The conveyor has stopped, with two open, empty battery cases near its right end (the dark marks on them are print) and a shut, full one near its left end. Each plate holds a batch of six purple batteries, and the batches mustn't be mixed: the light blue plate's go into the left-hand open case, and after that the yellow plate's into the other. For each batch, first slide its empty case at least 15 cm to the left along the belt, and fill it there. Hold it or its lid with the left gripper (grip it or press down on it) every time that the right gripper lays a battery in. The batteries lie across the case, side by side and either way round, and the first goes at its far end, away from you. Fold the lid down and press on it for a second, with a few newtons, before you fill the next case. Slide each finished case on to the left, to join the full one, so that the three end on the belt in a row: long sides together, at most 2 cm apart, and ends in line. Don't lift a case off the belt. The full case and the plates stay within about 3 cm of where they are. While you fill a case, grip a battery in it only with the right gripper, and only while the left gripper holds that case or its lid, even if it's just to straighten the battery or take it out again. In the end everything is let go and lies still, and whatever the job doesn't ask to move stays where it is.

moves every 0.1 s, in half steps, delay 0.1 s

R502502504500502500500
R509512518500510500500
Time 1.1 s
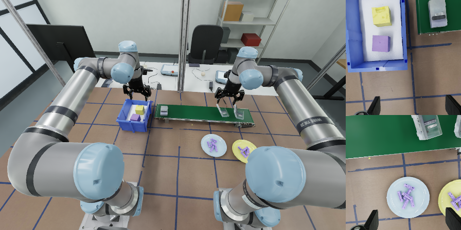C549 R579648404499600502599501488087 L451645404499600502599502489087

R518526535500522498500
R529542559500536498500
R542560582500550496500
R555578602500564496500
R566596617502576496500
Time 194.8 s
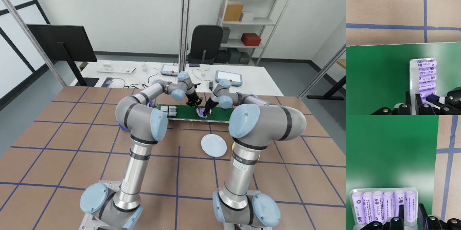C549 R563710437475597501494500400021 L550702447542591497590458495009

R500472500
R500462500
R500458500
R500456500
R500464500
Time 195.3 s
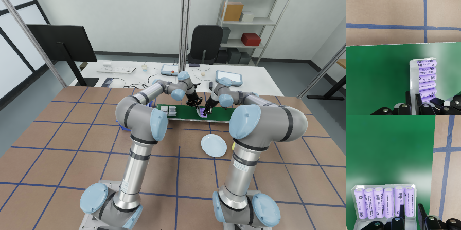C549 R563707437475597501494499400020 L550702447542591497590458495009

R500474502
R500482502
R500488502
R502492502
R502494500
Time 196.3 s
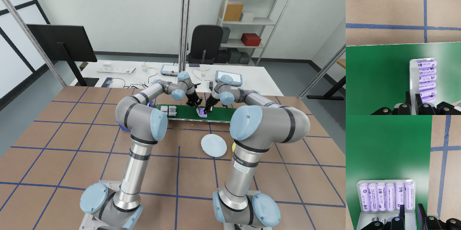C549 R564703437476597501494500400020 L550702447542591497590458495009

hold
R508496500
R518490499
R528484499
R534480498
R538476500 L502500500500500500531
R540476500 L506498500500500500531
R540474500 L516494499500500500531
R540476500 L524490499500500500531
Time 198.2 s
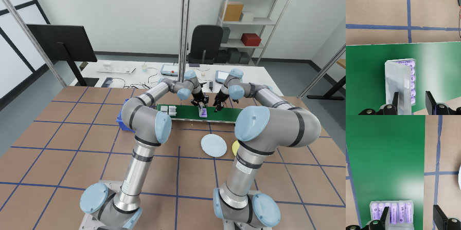C549 R580692436483599501494500400065 L562699447542591498590457494040

R538470498499500482517 L542518498
R538470498499500482500 L542520498
R536468500499500480500 L540524496
R536468500499500480500 L538526496
R532466500499500482500 L536530496
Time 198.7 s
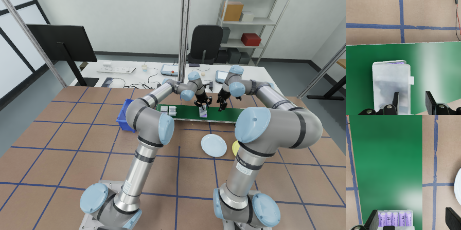C549 R586688436491600500494500400087 L567701446542591498590458494040

R530464499499500486500 L532532498
R522472499500500490500 L524526499
R516470499 L518524499
R512470499 L514520499
R510472500 L512518499
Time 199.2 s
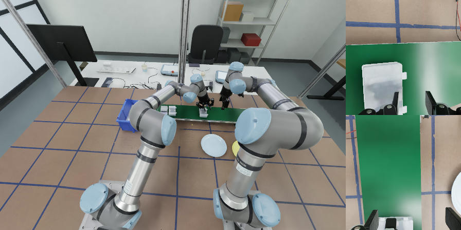C549 R590683436499600500494500400087 L572705446542591498590458495040

R508472500 L508514500
R508474500 L506512500
R508474502 L504510500
R506476502 L502508500
R506478502 L502508500
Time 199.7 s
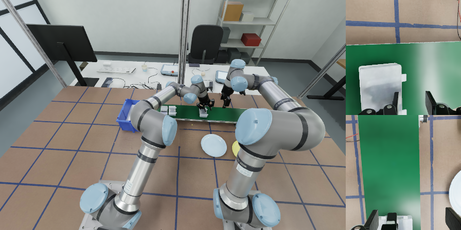C549 R591679435500600500494500400087 L573707446542591498590458494040

R506480500 L502506500
R506482500 L502506498
R504482500 L502506498
R504484500 L502506498
R504486500 L500506498
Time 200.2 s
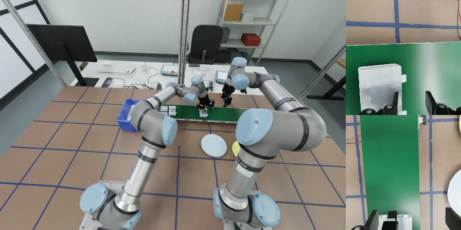C549 R592677436500600500494500400087 L573707446542591498590457494040

R504488500 L500506498
R504490500 L500506498
R504490502 L500504498
R502490502 L500504498
R502490502 L500504498
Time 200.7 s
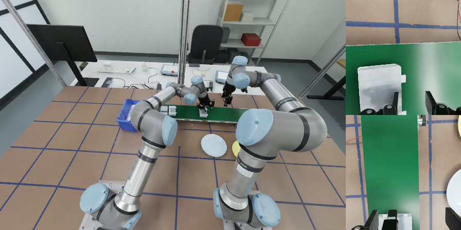C549 R592675435500600500494500400087 L573707446543590498590457494040

R502490500 L500504498
R502490500 L500504498
R504490500 L500504498
R504490500 L500504498
R504492500 L500504498
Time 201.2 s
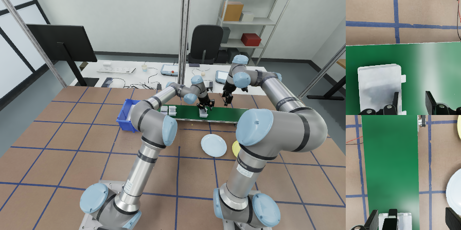C549 R592673435500600500494500400087 L573707446543590498590457494040

R502492500 L500504498
R502492500 L500504498
R502492500 L500504498
R502494502 L500504498
R502496502 L500504498
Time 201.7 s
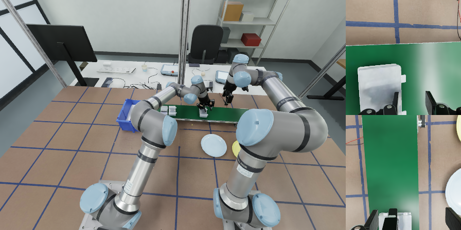C549 R593672435500600500494500400087 L573707446543590498590457494040

L498504498
L498504498
L498504498
L498504498
L498504498
L500504498
L500504498
L498504498
L498504498
L498504498
L498504498
L498504498
L498504498
L498504498
L498504498
L498504498
L498504498
L498496498496496502500
L498486498494490502500
L500488498490476504500
L502488500486462505500
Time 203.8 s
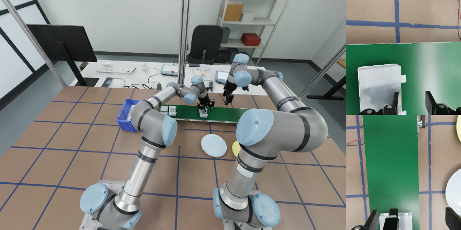C549 R593672436500600500494500400087 L573707446542591498590458495040

L502490502484452507500
L504492502482446507500
L504492502480442507500
L504494502480440507500
L502496502480438507500
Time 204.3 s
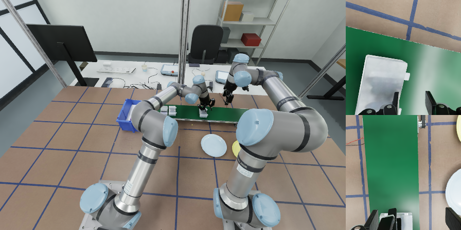C549 R593672436500600500494500400087 L573707446539592499590462522040

L502498502480438507500
L502500502480438507500
L504498502478438507500
L504498502478438507532
L504498502478438507532
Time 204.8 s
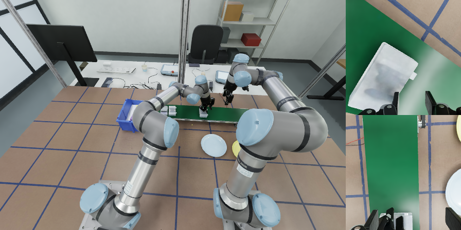C549 R593672436500600500494500400087 L574707446536593501581468550040

L502500502478438507532
L502500502480440507532
L502500502480440507520
L502498502480440507500
L504498500480438507500
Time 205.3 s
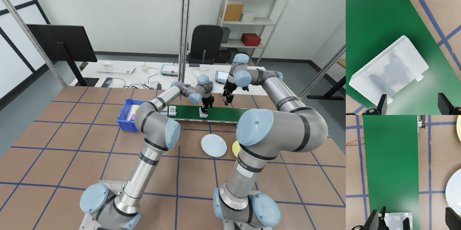C549 R593672436500600500494500400087 L574708446531595502559479578071

L504498500478438507500
L504498500478438507500
L504500502478438507500
L504500502478438507500
L504500502478438509500
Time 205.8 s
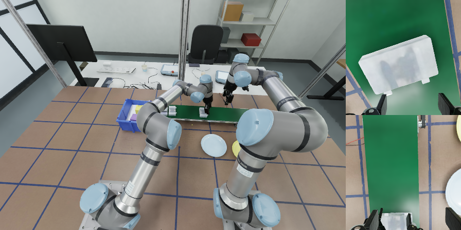C549 R593672436500600500494500400087 L575708446527596500531491595072

L506506500484450507500
L508514500488462505500
L508524500492476502500
L506532502496488502500
L494524502498494500500
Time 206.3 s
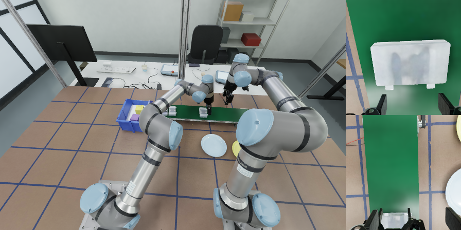C549 R593672436500600500494500400087 L576710446524597499509499600072

L482516503
L470508503
L460500504500502502500
L454492506
L452490506
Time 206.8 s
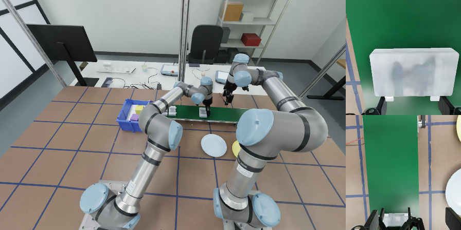C549 R593672436500600500494500400087 L573714445524597498507501600072

L450492506
L448492506
L448492506502502502500
L448492506
L448490508
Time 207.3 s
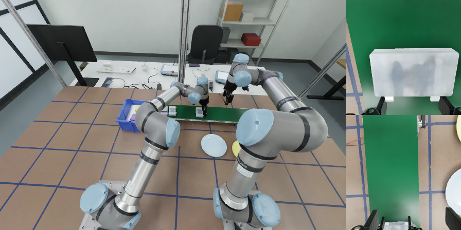C549 R593672436500600500494500400087 L567714446523597498508501600072

L448490508
L448490508
L450492508500500502500
L450492508
L450492508500498502500
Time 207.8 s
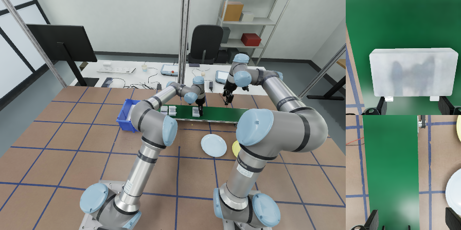C549 R593672436500600500494500400087 L559714446522598498508501600072

L448492508
L448492508502498502500
L448492508502496502500
L448492508
L448492508
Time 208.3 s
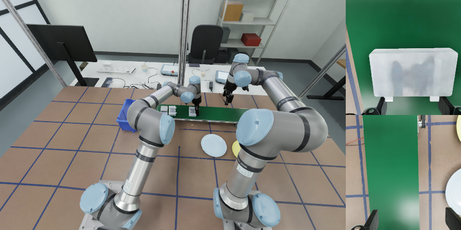C549 R593672436500600500494500400087 L552714447521598498507501600072

L448490508502496502500
L448490508502494502500
L450490508502494502500
L450492508500494502500
L450492508500494502500
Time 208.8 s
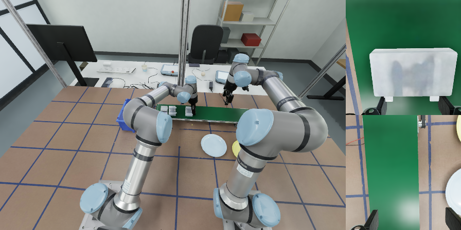C549 R593672436500600500494500400087 L545714448520598499505500600072

L448492506500492502500
L448492506500492502500
L448492506502492502500
L448492506502492502500
L448492506502492502500
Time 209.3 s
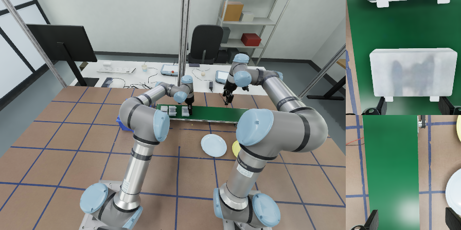C549 R593672436500600500494500400087 L537714448518598499501501600072

L448492506502494502500
L452492504
L456492504
L464494504
L468494503
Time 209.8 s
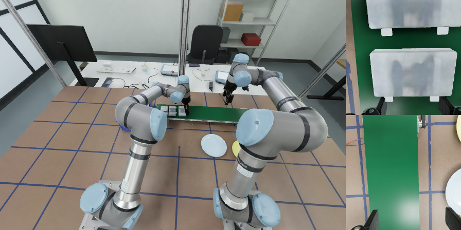C549 R593672436500600500494500400087 L530714448517598500499500600072

L476494503
L480494503
L486494503
L488494505
L498486504
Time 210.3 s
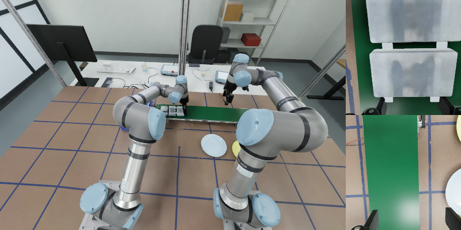C549 R593672436500600500494500400087 L527715448517599500499500600072

L506478504
L508466504
L508456504
L506450504500500504515
L502448504500500510515
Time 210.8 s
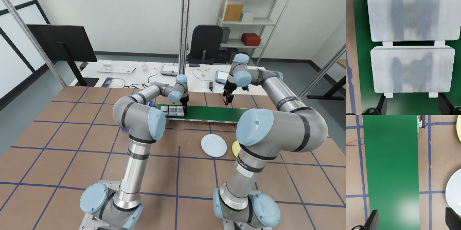C549 R593672436500600500494500400087 L528713449517599500498500600072

L500446504501500516515
L498446502501500522515
L496446502501500526500
L494450500499500530500
L494462500499500522500
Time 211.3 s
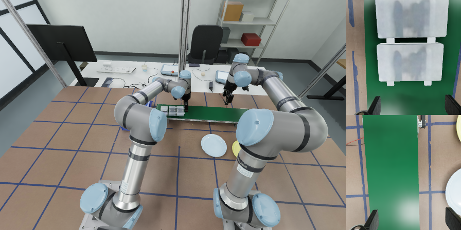C549 R593672436500600500494500400087 L528705449508600500498500600087

L496472502501500516500
L498482502500500508500
L498488502
L500492502
L500494502
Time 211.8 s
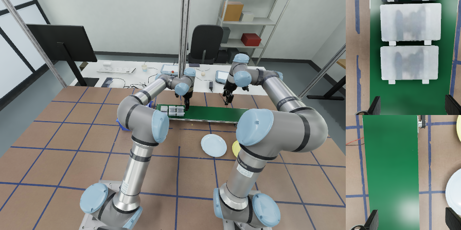C549 R593672436500600500494500400087 L527702449500600500498500600087

L500496502
hold
hold
hold
hold
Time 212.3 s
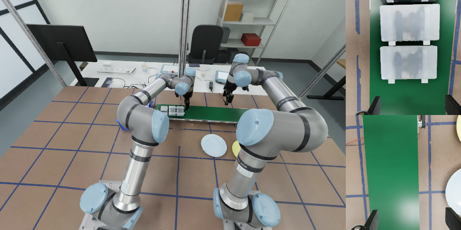C549 R593672436500600500494500400087 L527701449500600500498500600087

hold
hold
hold
hold
hold
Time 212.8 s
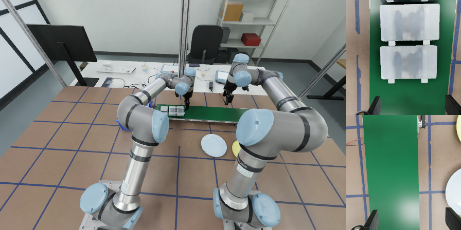C549 R593672436500600500494500400087 L527701449500600500498500600087

hold
hold
hold
hold
hold
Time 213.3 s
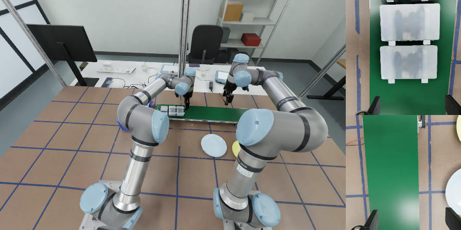C549 R593672436500600500494500400087 L527701449500600500498500600087

done
